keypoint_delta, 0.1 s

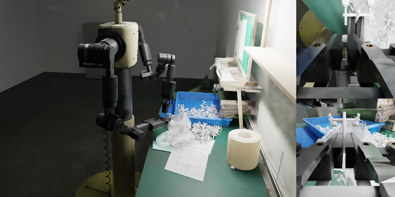R 133 752 1659, 69 10 72, 72 1 -69, 3. L 110 693 1663, -13 99 -11, 71 1 -70, 7. Base. Camera 869, 0 34 94, 100 0 0

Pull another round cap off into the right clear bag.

R501501499503501496496501502 L500494501496499505504499497 B500500500
